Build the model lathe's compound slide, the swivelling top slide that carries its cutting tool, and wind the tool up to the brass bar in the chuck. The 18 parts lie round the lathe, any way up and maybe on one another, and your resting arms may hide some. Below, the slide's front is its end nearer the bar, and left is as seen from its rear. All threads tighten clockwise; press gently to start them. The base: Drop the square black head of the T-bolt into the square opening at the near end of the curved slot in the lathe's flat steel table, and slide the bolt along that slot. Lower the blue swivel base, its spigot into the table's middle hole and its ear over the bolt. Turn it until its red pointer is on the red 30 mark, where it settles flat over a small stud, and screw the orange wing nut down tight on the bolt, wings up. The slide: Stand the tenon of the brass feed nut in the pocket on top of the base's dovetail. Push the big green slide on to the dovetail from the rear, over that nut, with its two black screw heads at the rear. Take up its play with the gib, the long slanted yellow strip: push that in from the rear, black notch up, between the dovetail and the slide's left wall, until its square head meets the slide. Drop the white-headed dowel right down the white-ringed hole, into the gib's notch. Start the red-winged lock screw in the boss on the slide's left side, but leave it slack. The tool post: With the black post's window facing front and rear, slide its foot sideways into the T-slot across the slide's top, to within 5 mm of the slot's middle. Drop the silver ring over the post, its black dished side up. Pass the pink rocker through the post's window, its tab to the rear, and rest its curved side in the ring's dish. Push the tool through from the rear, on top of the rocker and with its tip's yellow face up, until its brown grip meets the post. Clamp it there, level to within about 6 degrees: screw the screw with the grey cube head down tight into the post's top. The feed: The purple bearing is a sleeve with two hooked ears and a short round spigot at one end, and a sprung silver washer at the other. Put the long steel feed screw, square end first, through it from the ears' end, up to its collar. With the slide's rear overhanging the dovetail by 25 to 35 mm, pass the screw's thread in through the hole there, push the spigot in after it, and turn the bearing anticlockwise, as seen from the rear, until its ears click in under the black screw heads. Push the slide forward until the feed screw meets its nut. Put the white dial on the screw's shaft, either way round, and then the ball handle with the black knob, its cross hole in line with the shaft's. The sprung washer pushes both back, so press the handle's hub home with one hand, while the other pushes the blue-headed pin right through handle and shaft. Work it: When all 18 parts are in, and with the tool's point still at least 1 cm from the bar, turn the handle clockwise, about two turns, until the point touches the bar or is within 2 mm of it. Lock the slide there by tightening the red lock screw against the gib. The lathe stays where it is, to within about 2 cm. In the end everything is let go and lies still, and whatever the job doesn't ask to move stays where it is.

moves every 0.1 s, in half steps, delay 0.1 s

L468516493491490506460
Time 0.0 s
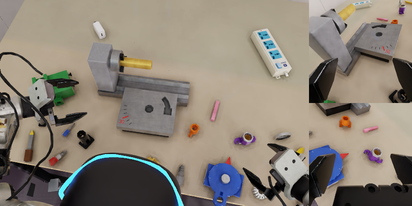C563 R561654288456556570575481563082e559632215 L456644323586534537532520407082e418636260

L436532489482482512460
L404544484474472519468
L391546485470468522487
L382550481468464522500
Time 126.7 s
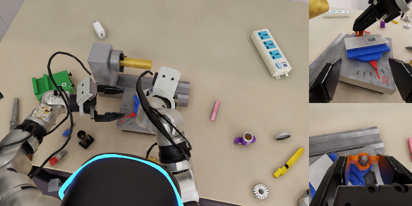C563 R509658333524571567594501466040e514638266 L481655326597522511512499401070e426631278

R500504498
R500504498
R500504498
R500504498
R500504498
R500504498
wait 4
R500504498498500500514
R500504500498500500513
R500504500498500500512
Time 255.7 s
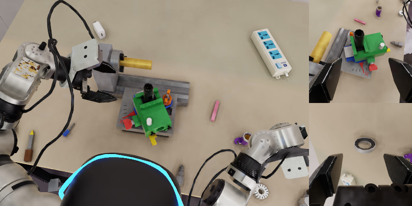C563 R588664304546583532414550493061e537640261 L480625321577563508511498401070e424613283

R514552517499494502500
R515544513
R515536513
R515534513
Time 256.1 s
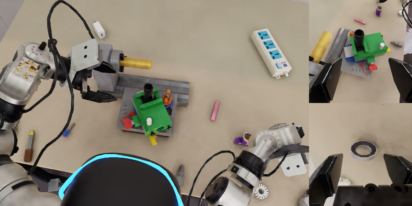C563 R590671307545583533414550490061e538638262 L480625321577563508511498401070e424613283

R510524506
R502514501
R500504500500502500460
R502502500500502500460
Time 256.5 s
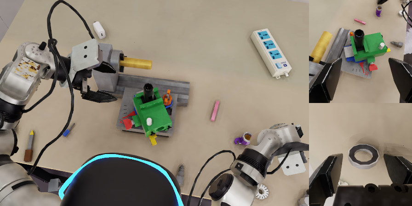C563 R592675308544583533414550489054e540636263 L480625321577563508511499401070e424613283

R500502500500502500460
R500502500500500500460
R500502498500500500460
R500502498500500500460
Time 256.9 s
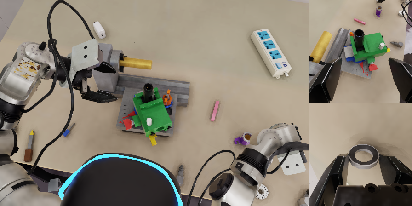C563 R592675308545583533414550490044e540636263 L480625321577563508511499401070e424613283

hold
hold
R500484498
R500466500
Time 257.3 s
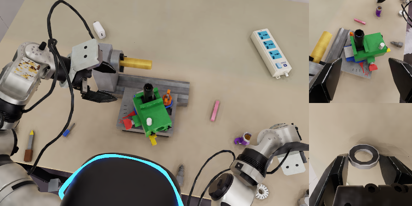C563 R591675308544584533414549490044e540636263 L480625321577563508511499401070e424613283

R500456500
R504450499
R506462501
R506476501
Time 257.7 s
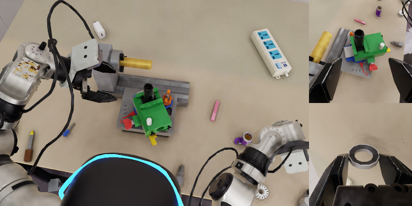C563 R591669308542584534413548490044e540636263 L480625321577563508511499401070e424613283

R506488501
R506490501
R506492501
R504492501
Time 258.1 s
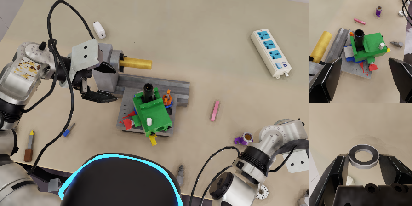C563 R591668308543584534413548490044e540636263 L480625321577563508511499401070e424613283

R502494501
R502496500
hold
hold
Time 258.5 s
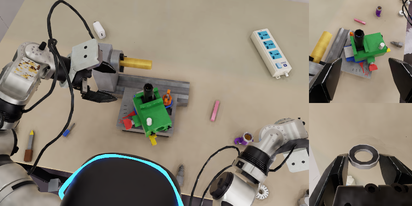C563 R591667308544583533414549490044e539636263 L480625321577563508511499401070e424613283

hold
R482474504501492477490
R465448508503486454490
R451422512507480433490
R449406512509478424490
R446402515510476422490
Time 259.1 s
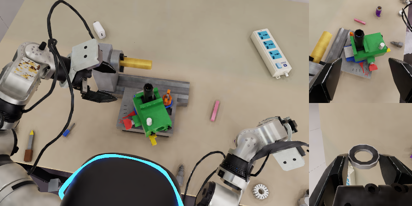C563 R586660309561570539430570483044e533643259 L480625321577563508511499401070e424613283

R444402515510474422490
R440410516508474422490
R436418515508472422490
R432428516509470424490
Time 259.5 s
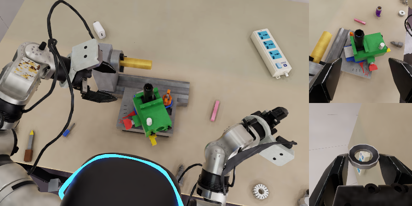C563 R577644312578534552472594480044e527649252 L480625321577563508511499401070e424613283

R431436514509468426490
R430446515509464428490
R429452513508464430490
R427460513506462431490
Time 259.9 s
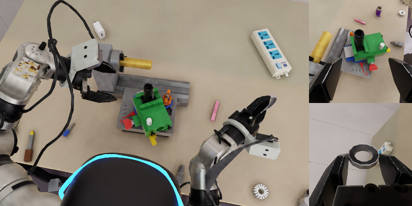C563 R565633315573496568520596483044e527653244 L480625321577563508511499401070e424613283

R427466513507460433490
R429472513507458433490
R429474511506458437490
R431476510502456438490
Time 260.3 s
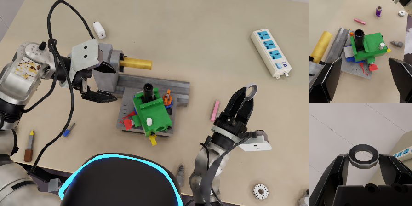C563 R552625318545467583562579498044e533654238 L480625321577563508511499401070e424613283

R432480510500456440490
R432478508499454443490e549480488
R432480510497454445490
R432476510495452446490
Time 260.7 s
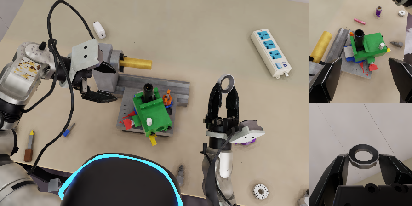C563 R535620321498457590587544523044e544649236 L480625321577563508511499401070e424613283

R436476509494450448490
R434486509488448451490
R434492509486450452490
R435502511483450453490
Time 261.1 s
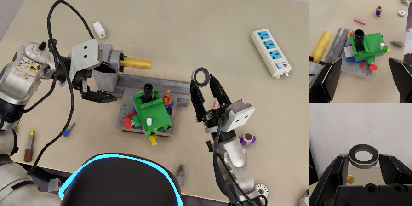C563 R523617322460467585586517547044e552642239 L480625321577563508511499401070e424613283

R437512513479450454490
R437524513473450457490
R437532513469450458490
R437540513467450458490
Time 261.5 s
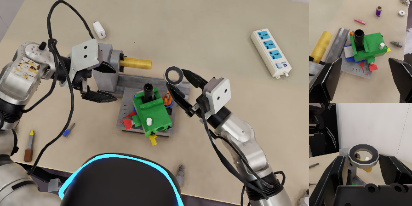C563 R508620323427495568568499573044e556631249 L480625321577563508511499401070e424613283

R438542515467452458490
R456550513472464470490
R474554512478478478490
R494534510488492493490
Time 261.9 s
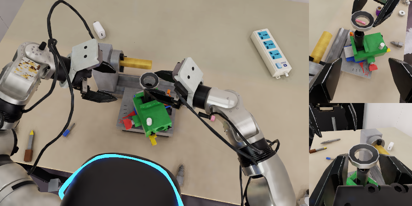C563 R496628324413525543544499590044e552622261 L480625321577563508511499401070e424613283

R502504508
R506484507501502506490
R504478507504502507490
R504476507504504507490
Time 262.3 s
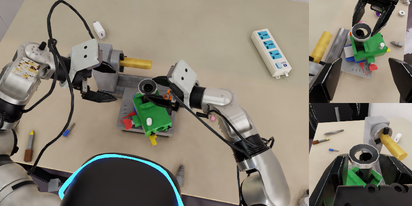C563 R495633324413531538540501591044e551622263 L480625321577563508511499401070e424613283

R504476509504504509490
R504478507504502507490
R503486505503502505490
R500494502
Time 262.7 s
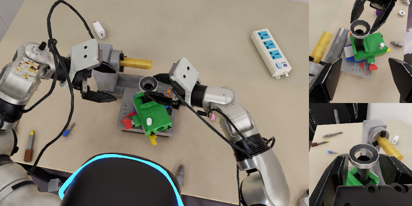C563 R496631325413529540542500591044e551622263 L480625321577563508511499401070e424613283

R498496500
hold
hold
hold
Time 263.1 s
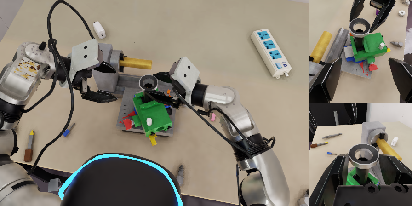C563 R496631325413528540542500591044e550622263 L480625321577563508511499401070e424613283

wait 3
R500510500498500499490
R500516502
R500520502
R500520502
R500516500
R500514500
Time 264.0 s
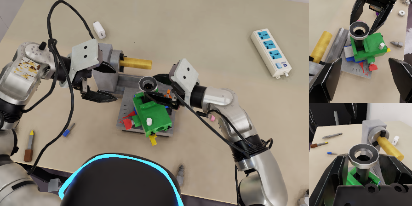C563 R495633326412527540542501591044e550624263 L480625321577563508511499401070e424613283

R502514500
R502518500
R502520501
R500518500
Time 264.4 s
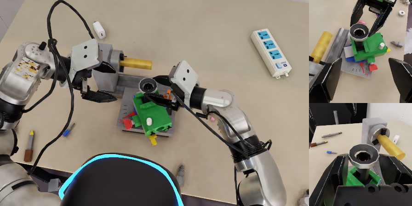C563 R496634326413527540542501591044e550624263 L480625321577563508511499401070e424613283

R500512500
R500510500
R502506500
R502506500
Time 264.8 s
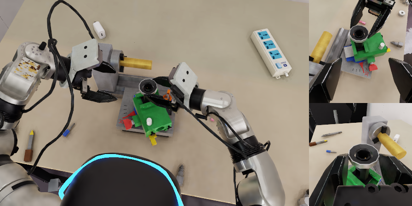C563 R495635326413527540542501591044e549625263 L480625321577563508511499401070e424613283

R501506498
R502506500
R502504500
hold
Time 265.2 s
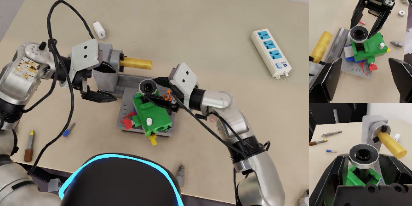C563 R496636326413528540542501591044e549625263 L480625321577563508511499401070e424613283

hold
hold
R500514500
R500526500502498500490
R500534500
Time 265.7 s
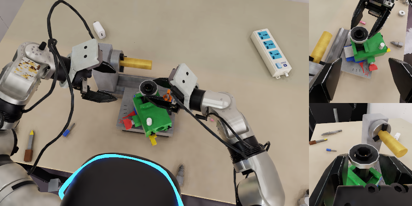C563 R496637325413528540542501591044e549625263 L480625321577563508511499401070e424613283

R498532500
R498524500
R498520500
R498518499
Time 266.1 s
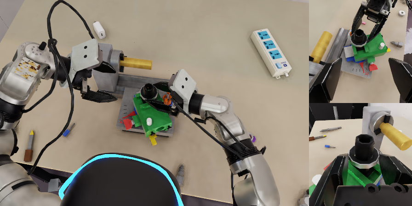C563 R496642326413528540541500591044e548628262 L480625321577563508511499401070e424613283

R498520499
R498514499
R498514499
R498514499
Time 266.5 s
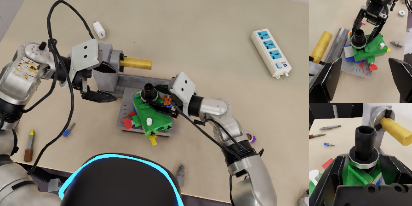C563 R496645326413528540541500591044e547629262 L480625321577563508511499401070e424613283

R498514499
R496510499
R498506499
R498502499
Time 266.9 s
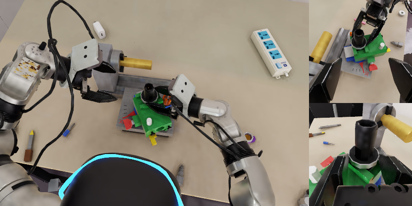C563 R496647326413528540541500591044e547630262 L480625321577563508511499401070e424613283

R498502499
R498502499
R498502499
R498500499
R498500499
R498500499500498500514
R498500499500498500512
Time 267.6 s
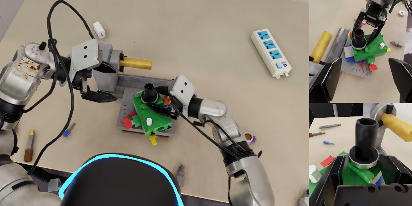C563 R496647326412528540541500591044e547630262 L480625321577563508511499401070e424613283

R498500499500500500510
hold
hold
hold
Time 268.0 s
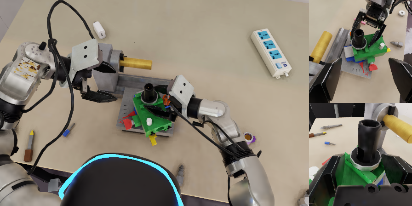C563 R495647325412528539540500592054e547630262 L480625321577563508511499401070e424613283

R521480493
R539460484
R559456480498518500478
R559462482495532503478
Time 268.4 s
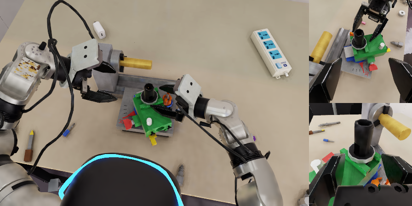C563 R501644324414531541543499590050e551628259 L480625321577563508511499401070e424613283

R561486488490554500487
R556500493488566501500
R558520494487572499500
R561528496487574497500
